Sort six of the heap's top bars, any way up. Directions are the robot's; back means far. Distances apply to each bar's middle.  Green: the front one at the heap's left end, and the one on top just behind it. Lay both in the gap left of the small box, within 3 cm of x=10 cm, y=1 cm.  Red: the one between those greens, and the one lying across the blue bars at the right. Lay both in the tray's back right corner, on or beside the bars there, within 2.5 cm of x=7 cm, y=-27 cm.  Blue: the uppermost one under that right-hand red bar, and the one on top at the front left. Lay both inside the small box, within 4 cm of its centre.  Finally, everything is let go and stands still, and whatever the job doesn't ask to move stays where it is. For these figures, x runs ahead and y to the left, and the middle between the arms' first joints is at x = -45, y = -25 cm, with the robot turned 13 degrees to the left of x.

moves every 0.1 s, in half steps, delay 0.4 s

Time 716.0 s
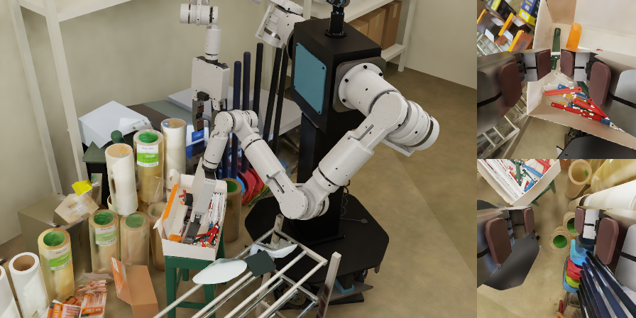C535 R472779697491599490429500570071e468655786 L459820591469594486489511599021e546754557

hold
hold
L500498500500500500516
L500498500500500500516
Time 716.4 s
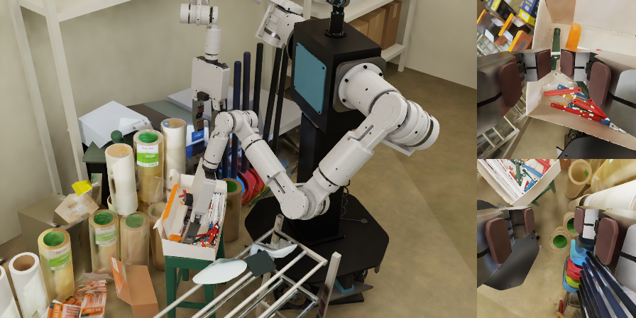C535 R472779697491599490429500570071e468655786 L459820591469594486489511599021e547755558

L500496500500500500505
L502494501e503510520
L506470502e497504525
L508452507
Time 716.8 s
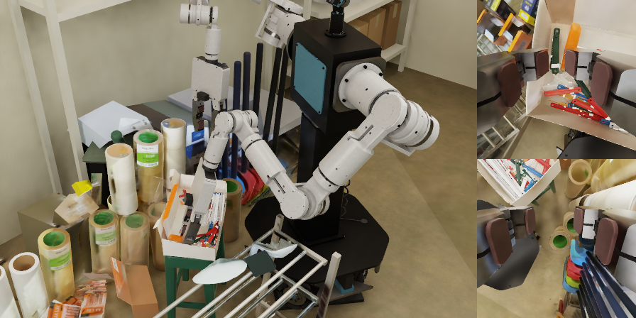C535 R472779697491599490429500570070e468655786 L459820591469594486490511599033e547755558

L502466505
L499490502
hold
L500500500500500500510
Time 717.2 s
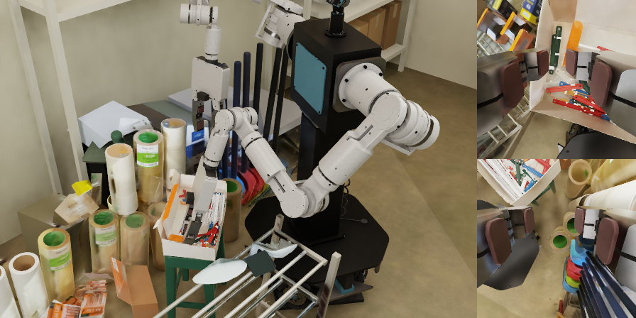C535 R472779697491599490429500570071e468655786 L461817590470594486490512599036e547755561

hold
hold
L500500500500498500511
hold
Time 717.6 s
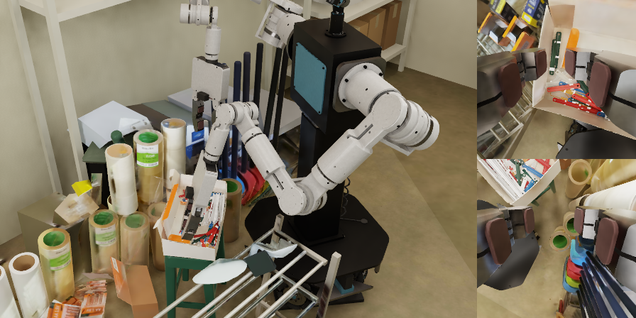C535 R472779697491599490429500570070e468655786 L460813591469594486490512599037e546754561

hold
L500500500500500500511
hold
hold
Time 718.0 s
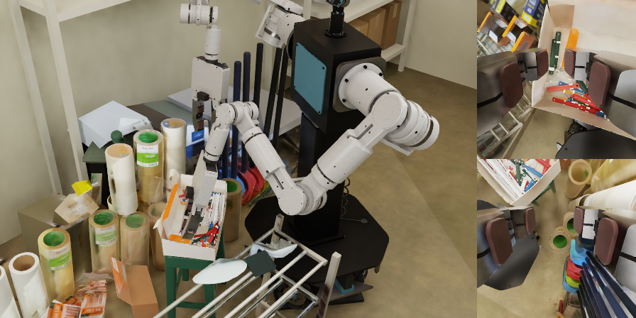C535 R472779697491599490429500570070e468655786 L460813591469594486489511599031e546754562

L500500500500500500511
hold
hold
L500500500500500500511
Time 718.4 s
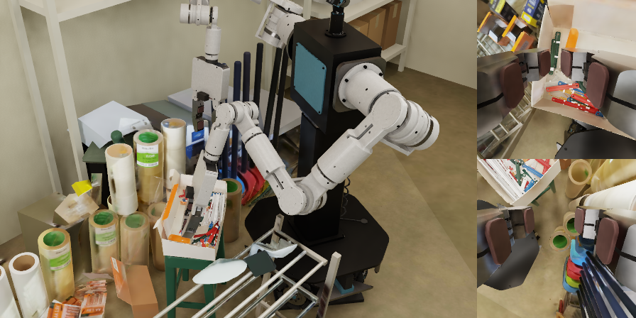C535 R472779697491599490429500570071e468655786 L460813591469594486489511599033e546754562

hold
hold
L500500500500500500511
hold
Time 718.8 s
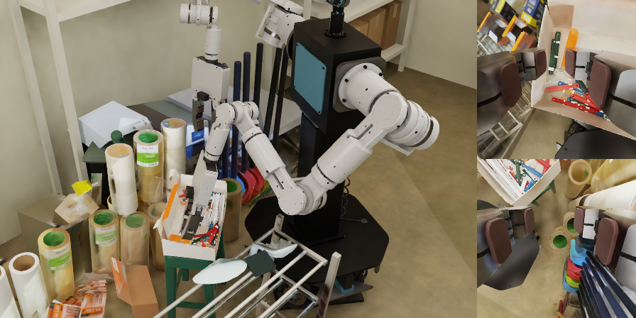C535 R472779697491599490429500570070e468655786 L460813591469594486489511599038e546754562

hold
L500500500500500500511
hold
hold
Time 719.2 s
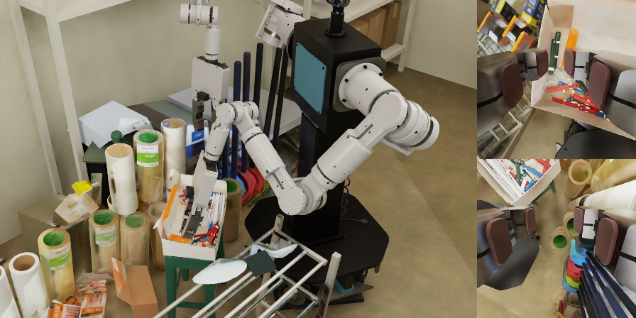C535 R472779697491599490429500570070e468655786 L460813591469594486489511599031e546754562

L500500500500500500511
hold
hold
L500500500500500500510
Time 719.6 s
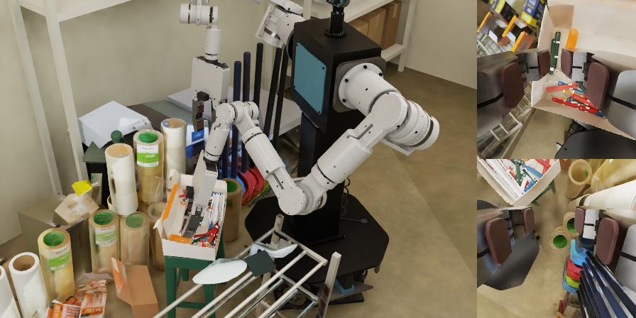C535 R472779697491599490429500570071e468655786 L460813591469594486489511599033e546754562

hold
hold
L500500500500500500511
hold
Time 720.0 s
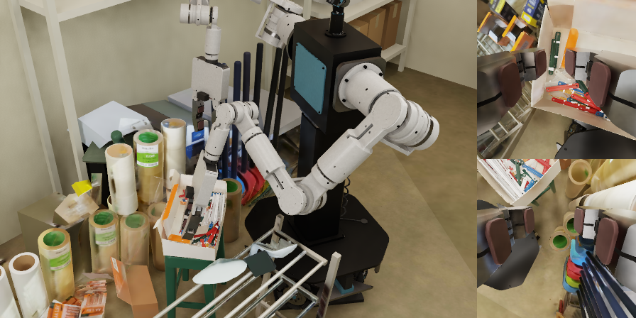C535 R472779697491599490429500570070e468655786 L460813591469594486489511599037e546754562

hold
L500500500500500500511
hold
hold
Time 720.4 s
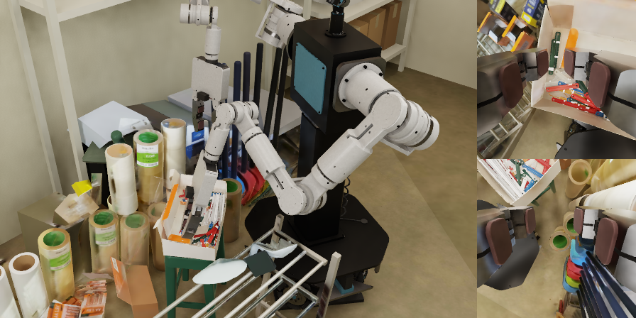C535 R472779697491599490429500570070e468655786 L460813591469594486489511599031e546754562

L500500500500500500511
hold
hold
L500500500500500500510
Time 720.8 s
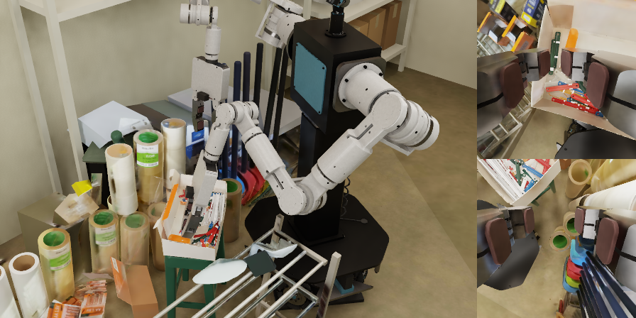C535 R472779697491599490429500570071e468655786 L460813591469594486489511599033e546754562

hold
hold
L500500500500500500511
hold
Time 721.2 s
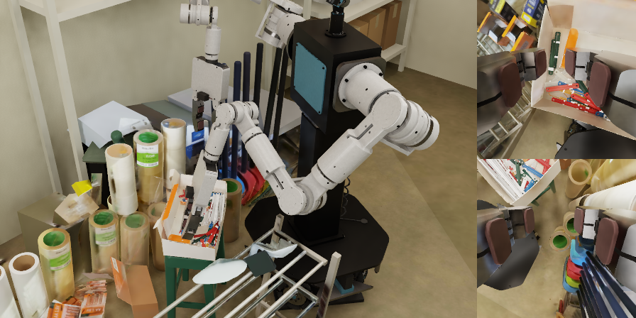C535 R472779697491599490429500570070e468655786 L460813591469594486489511599037e546754562

hold
L500502500500500500511
hold
hold
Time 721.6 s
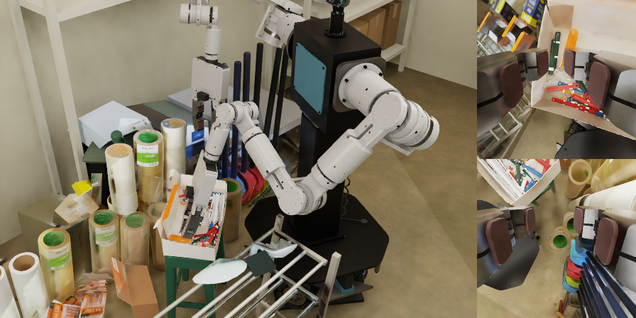C535 R472779697491599490429500570070e468655786 L460813591469594486489511599031e546754562

L500498500500500500511
hold
hold
L500500500500502500511
